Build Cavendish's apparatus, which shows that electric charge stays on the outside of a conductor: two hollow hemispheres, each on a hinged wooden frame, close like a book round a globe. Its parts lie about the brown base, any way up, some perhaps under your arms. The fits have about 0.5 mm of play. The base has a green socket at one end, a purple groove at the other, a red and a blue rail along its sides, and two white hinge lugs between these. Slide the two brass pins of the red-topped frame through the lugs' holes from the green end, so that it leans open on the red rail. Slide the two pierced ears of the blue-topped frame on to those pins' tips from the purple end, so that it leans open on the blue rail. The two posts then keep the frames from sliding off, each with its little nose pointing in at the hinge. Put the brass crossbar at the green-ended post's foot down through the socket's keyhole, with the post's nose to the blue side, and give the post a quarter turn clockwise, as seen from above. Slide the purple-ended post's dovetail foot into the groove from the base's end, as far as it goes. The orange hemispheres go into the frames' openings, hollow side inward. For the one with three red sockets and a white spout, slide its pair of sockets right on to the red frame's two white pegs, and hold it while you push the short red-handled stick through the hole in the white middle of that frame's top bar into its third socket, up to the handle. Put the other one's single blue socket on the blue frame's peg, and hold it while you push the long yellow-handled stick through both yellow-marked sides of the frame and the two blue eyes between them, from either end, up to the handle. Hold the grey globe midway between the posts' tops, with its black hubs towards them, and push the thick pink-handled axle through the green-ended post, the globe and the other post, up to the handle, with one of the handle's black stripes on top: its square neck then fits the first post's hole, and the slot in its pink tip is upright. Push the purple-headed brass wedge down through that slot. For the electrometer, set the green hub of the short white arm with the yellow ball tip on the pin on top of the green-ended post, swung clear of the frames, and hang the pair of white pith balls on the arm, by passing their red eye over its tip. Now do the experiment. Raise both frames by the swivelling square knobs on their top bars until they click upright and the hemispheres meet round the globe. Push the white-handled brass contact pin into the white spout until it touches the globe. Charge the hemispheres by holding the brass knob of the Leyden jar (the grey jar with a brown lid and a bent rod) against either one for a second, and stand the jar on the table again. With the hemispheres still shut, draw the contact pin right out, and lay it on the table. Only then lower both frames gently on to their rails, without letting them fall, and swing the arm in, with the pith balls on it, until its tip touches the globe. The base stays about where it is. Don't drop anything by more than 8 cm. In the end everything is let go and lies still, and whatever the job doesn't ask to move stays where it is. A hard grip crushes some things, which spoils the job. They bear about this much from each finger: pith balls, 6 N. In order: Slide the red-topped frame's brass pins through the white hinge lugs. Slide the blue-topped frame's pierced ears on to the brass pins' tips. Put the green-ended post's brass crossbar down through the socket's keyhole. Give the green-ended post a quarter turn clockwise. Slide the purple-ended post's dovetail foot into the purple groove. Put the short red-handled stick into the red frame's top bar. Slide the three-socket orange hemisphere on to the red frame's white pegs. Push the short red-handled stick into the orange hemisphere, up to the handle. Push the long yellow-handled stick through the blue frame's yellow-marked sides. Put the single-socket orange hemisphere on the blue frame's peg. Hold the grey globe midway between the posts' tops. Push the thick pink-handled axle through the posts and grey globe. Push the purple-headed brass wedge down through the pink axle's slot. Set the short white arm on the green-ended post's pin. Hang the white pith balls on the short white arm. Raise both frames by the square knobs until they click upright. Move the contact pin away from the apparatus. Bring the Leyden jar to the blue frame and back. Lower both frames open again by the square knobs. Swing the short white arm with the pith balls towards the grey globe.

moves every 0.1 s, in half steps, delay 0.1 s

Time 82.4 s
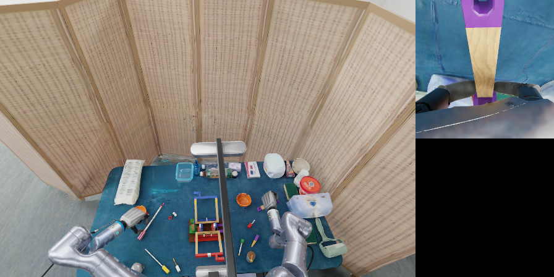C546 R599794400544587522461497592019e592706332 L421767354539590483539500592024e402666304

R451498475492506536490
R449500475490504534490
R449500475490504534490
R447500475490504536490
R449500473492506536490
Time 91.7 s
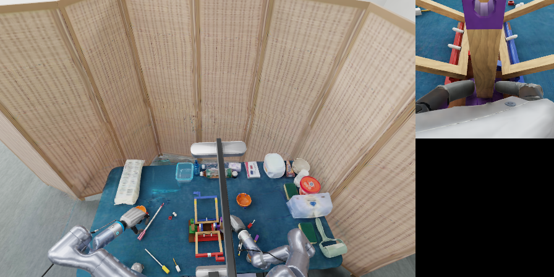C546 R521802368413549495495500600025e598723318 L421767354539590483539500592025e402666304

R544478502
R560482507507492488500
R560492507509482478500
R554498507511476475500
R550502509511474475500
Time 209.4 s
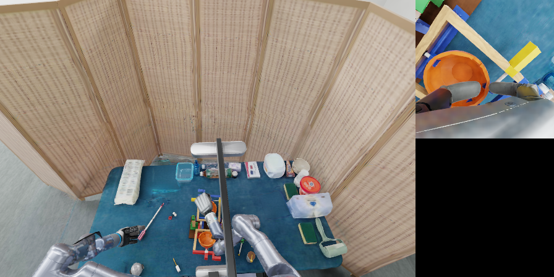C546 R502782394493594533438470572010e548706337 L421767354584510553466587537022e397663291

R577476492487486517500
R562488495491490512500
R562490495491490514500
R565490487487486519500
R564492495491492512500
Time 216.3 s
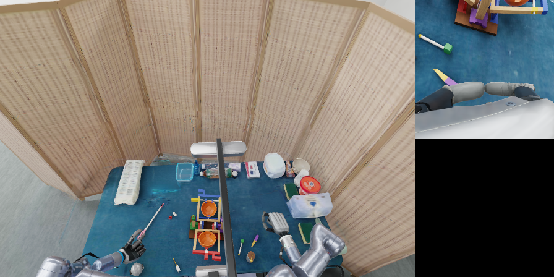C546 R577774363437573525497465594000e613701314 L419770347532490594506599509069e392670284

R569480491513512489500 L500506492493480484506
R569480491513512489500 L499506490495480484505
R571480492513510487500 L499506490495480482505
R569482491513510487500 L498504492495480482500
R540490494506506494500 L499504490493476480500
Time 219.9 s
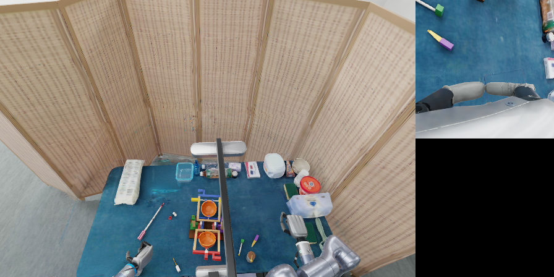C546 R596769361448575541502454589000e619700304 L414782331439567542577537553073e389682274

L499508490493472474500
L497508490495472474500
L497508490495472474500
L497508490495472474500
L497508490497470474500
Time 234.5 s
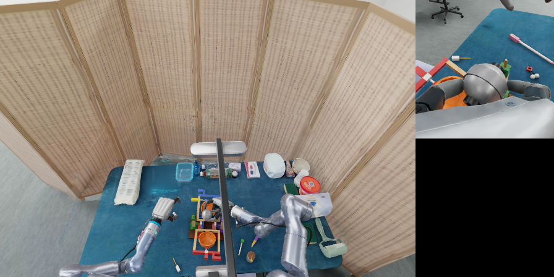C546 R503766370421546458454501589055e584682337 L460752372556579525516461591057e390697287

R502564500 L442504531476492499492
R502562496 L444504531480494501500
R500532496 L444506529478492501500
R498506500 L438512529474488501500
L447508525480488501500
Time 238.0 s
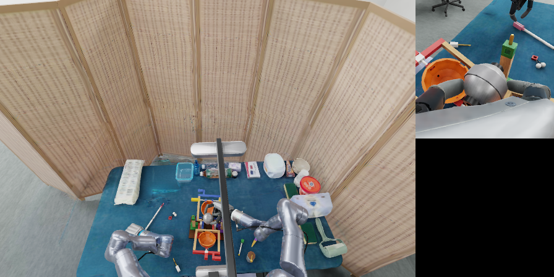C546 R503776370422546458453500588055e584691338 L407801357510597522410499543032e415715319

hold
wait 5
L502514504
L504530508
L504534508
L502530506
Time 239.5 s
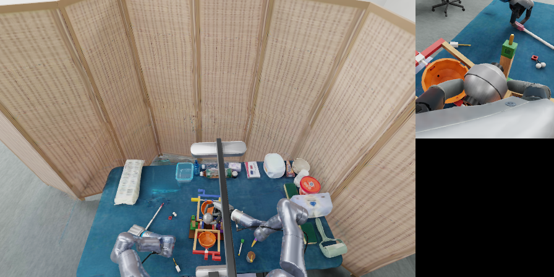C546 R503776370422546458453500588055e584691338 L408809358509597522409499542016e419720319

L500500500500502500488
L500500500500502500488
L500478500
L498454500
L498442502
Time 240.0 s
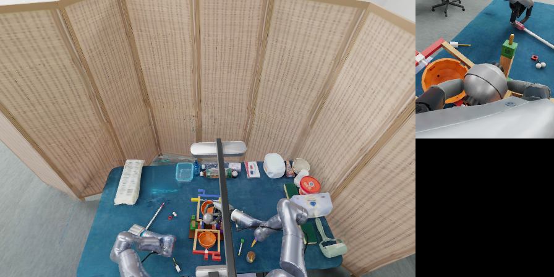C546 R503776370422546458453500588055e584691338 L408805358509597521410499543016e418718320

L500442502
L502464502
L500486502
hold
hold
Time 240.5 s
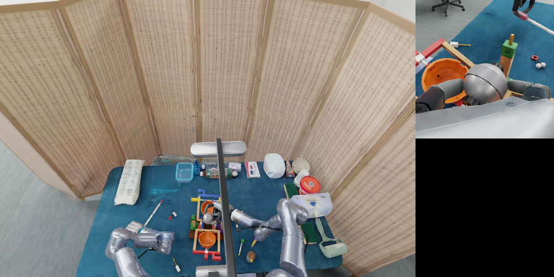C546 R503776370422546458453500588055e584691338 L409797359510597521411499545016e414711320

hold
L506488508500516500490
L511476515500530500490
L511472517498536500490
L511472515498538500490
L511472515500538500490
L511472513498538500490
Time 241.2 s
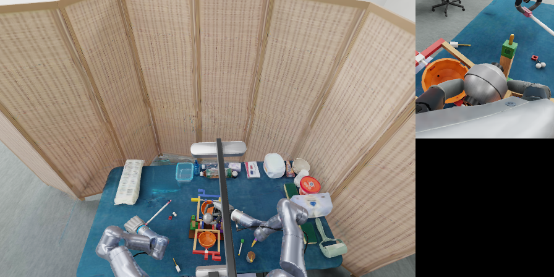C546 R503776370422546458453500588055e584691338 L412791363515597518427499568016e410703319

L511474513498536500490
L511472515498536500490
L511474513498538500490
L511472515500538500490
L509472512498536500490
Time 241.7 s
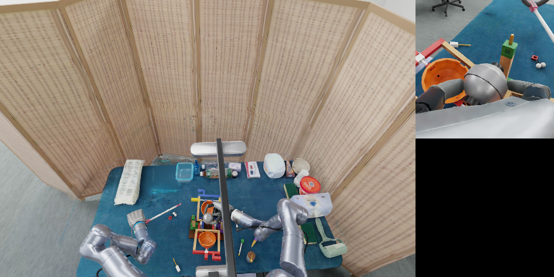C546 R503776370422546458453500588055e584691338 L416783368521597510456500590016e403688314

L509472512498536502490
L509472512498536502490
L509474512498538500490
L509474514498538500490
L505474514498536502490
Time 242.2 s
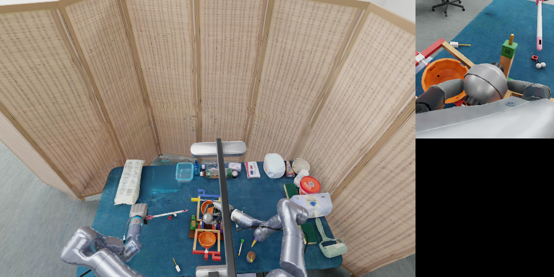C546 R503776370422546458453500588055e584691338 L420776372523597501489501599016e400677307

L508486508498526502490
L506496506500514502490
L512502505500510500490
L512502505500510500490
L514504505500512500490
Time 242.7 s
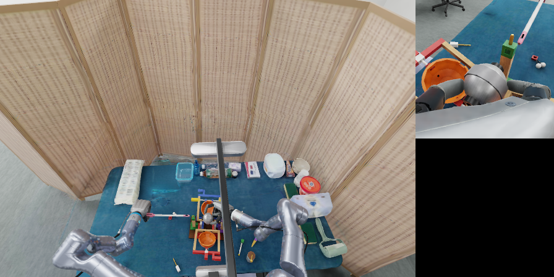C546 R503776370422546458453500588055e584691338 L423775373522597498503501600016e399673304

L508504502500508500490
L504502500
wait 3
L504502500
L506502500502500498490
L504500500
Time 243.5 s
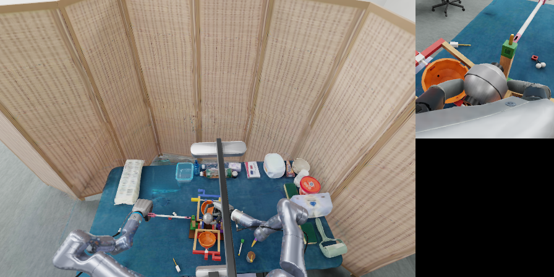C546 R503776370422546458453500588055e584691338 L424775374523597498505501600016e399674304

L502500498
L502500500
L504500500
L504500500
L506500500
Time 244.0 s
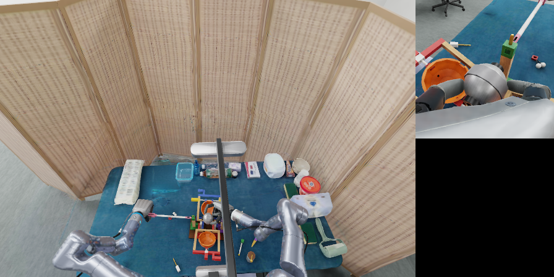C546 R503776370422546458453500588055e584691338 L425775374523597498505500600016e398674304

L504500500
L504500498
L508502498
L514502499
L510502499
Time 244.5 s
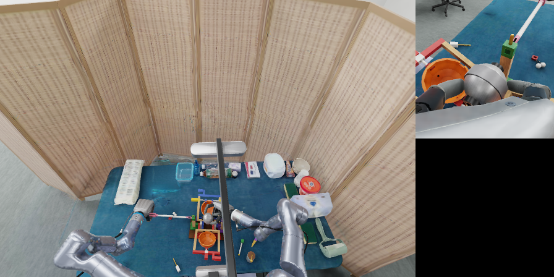C546 R503776370422546458453500588055e584691338 L427775374523597499505500600016e399675305

L510502499
L512502499
L514502497
L512502497
L512502499
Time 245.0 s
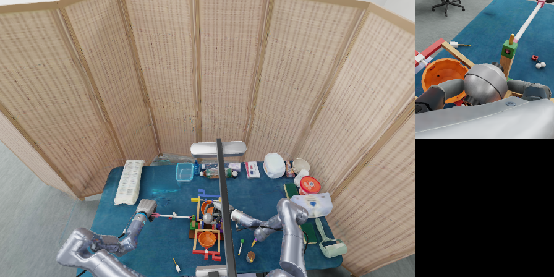C546 R503776370422546458453500588055e584691338 L429775373523597499505500600016e400675306

L508502498
L506502498
hold
L504502498
L504502498
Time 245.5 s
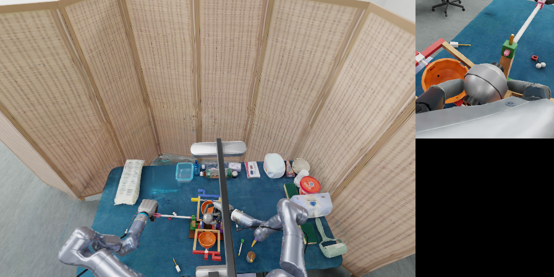C546 R503776370422546458453500588055e584691338 L431775373523597499505500600016e400676308

L504502498
L504502498
L506502498
L510502499
L506502496
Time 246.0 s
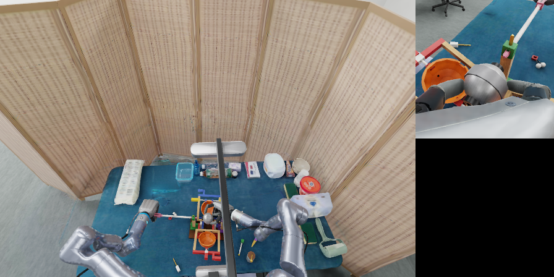C546 R503776370422546458453500588055e584691338 L432775373523597499505500600016e401676308

L502502498
hold
hold
R500502500500498498490 L504502498
L508504498498498500490
L512506499498500498490
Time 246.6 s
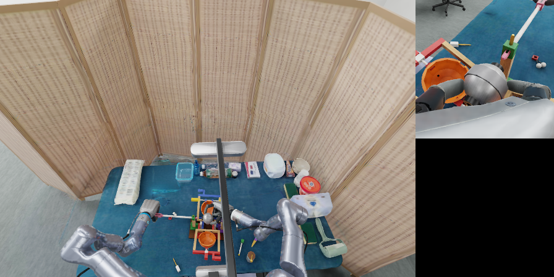C546 R503776370423547457452501588055e584690338 L433776373523597498504501600016e401677309

L514506499
L510504499500500498490
L510502499
L512502499500500496490
L514502499
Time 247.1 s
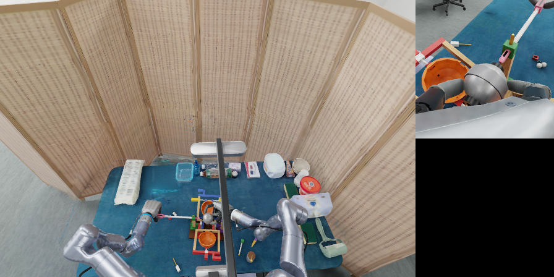C546 R503777370423547457452501588055e584690338 L436777373525597498504501600016e402678310

L512502499
L510500501
L508500500
L508500500
L508500500
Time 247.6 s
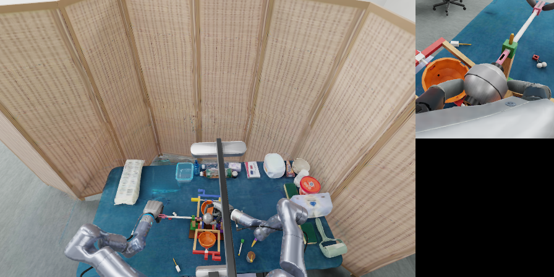C546 R503777370423547457452501588055e584690338 L438777373526597498504501600016e402679311

L510500501
L510500499
L514500499
L516498499
L516500499
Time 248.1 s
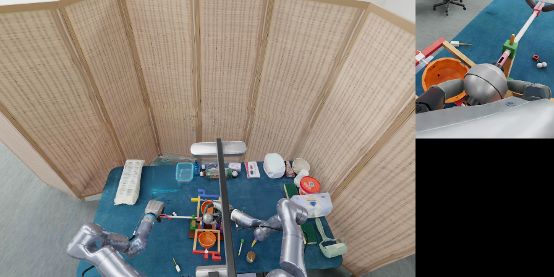C546 R503776370423547457452501588055e584690338 L440777373525597499504500600016e403680313

L518500497
L518500497
L516500499
L516500499
L514500499
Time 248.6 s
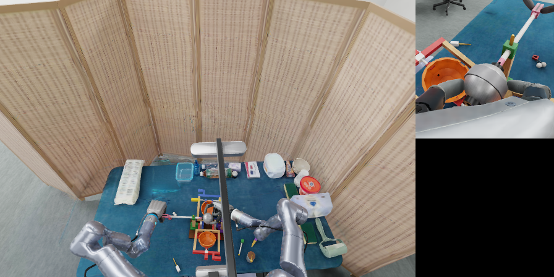C546 R503776370423547457452501588055e584690338 L443777373525597499504500600016e404680314

L512500499
L510500499
L510500499
L510500499
L512500497
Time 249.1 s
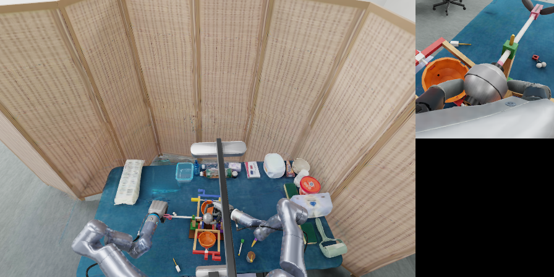C546 R503776370423547457452501588055e584690338 L444777373525597499504500600016e405681315

L516500497
L518502499
L518502499
L514500497
L500500500500500500490
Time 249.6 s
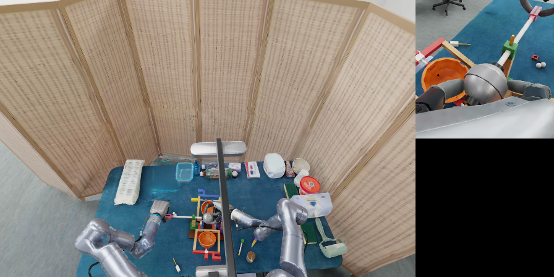C546 R503776370423547457452500588055e584690338 L446777373525597499504500600016e406682317

L500500500
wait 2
L502500498
R500500498 L502500496498500500490
L506500496
L510500499
L514500499
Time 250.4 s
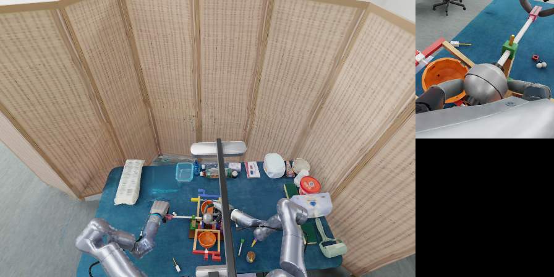C546 R503776370423547457452501588055e584690338 L446777373524597498503501600016e407682317

L520500497
L520500497
L520500497
L518500497
L520500497
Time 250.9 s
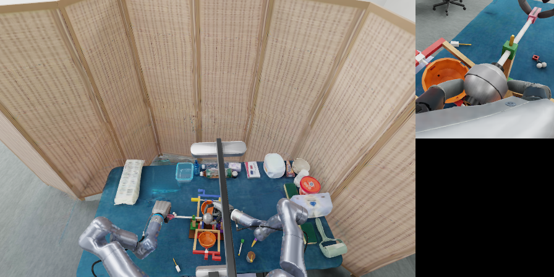C546 R503776370423547457452501588055e584690338 L449777372524597498503501600016e408683319

L520500497
L520500497
L520500497
L520500499
L518500499
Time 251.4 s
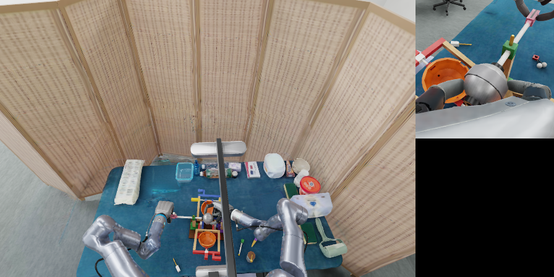C546 R503776370423547457452501588055e584690338 L453777372525597498503501600016e410684321

L516500497
L516500497
L518500499
L516500499
L516500497
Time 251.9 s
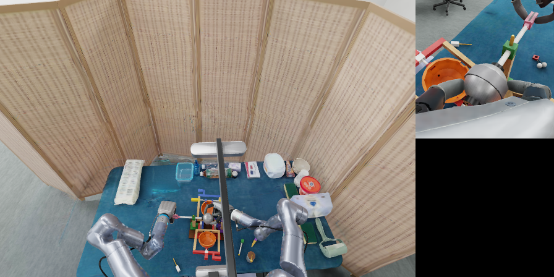C546 R503776370423547457452501588055e584690338 L456777372525597498504501600016e412685323

L516500497
L516500499
L516500499
L516500499
L514500499
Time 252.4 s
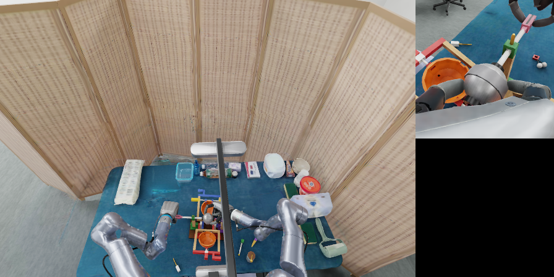C546 R503776370423547457452501588055e584690338 L459777372525597498504501600016e414686324

L514500499
L516500499
L514500499
L512500499
L512500499
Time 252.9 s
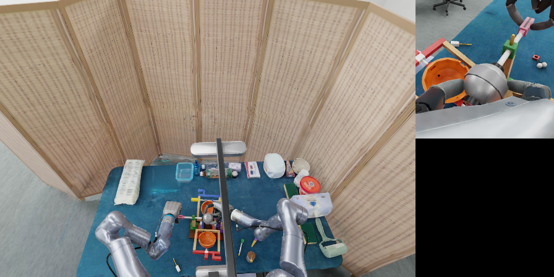C546 R503776370423547457452501588055e584690338 L462777372525597498504501600016e417687326

L508500498
hold
hold
hold
L504500498
L504500498
